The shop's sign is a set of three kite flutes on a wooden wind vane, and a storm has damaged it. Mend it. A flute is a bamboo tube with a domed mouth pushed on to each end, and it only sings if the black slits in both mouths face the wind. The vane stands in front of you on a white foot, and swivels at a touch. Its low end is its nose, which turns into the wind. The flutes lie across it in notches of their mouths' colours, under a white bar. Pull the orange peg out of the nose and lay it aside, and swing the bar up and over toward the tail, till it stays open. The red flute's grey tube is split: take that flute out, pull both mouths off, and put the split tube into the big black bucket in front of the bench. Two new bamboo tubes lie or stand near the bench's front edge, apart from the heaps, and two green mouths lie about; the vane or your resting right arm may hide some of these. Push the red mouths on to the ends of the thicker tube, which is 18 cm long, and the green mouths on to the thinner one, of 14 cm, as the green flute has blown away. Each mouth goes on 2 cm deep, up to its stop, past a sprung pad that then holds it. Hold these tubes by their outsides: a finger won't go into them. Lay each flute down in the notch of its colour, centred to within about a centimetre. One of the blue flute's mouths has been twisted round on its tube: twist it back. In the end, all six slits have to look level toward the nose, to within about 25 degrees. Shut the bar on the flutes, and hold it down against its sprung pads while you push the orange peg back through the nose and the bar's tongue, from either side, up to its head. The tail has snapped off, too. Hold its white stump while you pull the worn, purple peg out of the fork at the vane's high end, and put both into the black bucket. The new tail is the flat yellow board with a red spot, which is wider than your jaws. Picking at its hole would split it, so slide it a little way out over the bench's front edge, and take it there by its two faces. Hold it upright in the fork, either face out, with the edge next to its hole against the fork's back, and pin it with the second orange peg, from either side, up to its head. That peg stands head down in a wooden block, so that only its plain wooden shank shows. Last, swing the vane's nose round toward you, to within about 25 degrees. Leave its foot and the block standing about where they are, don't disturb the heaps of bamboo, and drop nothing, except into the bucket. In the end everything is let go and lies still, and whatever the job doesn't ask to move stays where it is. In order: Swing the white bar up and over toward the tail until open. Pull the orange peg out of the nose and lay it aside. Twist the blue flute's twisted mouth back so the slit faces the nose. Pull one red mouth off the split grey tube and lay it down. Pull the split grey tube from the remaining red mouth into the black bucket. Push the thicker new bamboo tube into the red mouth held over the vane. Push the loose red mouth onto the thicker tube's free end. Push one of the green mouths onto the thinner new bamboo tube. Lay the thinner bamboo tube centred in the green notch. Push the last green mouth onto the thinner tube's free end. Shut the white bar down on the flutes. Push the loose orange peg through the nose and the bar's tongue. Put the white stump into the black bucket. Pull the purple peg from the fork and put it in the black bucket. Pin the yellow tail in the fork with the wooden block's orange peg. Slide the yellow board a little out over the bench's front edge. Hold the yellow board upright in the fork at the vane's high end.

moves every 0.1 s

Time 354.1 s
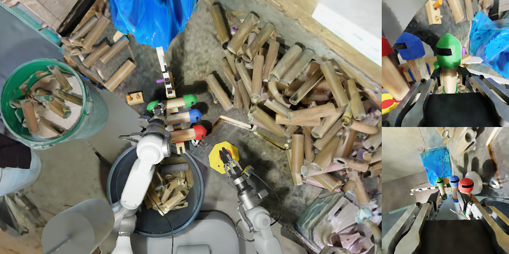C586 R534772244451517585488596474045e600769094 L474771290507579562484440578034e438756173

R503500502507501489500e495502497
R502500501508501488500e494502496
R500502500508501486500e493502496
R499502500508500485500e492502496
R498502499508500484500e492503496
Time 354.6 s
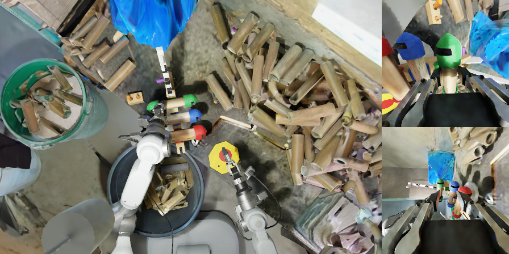C586 R535771245456515589509599488045e598770092 L474771290507579562484440578034e438756173

R498502499509500483500e492502496
R496501498509499483500e491502495
R494502497509498482500e491502495
R493503497509498481500e490502495
R492504496509498480500e490502495
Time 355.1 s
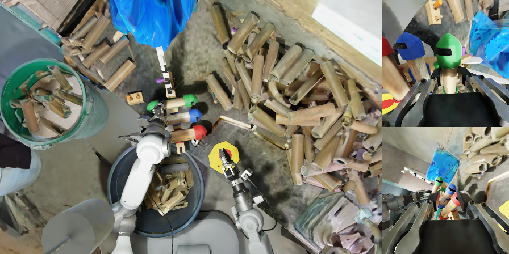C586 R534771244459513590542590506045e593771090 L474771290507579562484440578034e438756173

R491505495509498480500e490502495
R489506495508497480500e490502495
R488508494507497480500e490502495
R489508494507497480500e490502495
R488510493506496480500e490501495
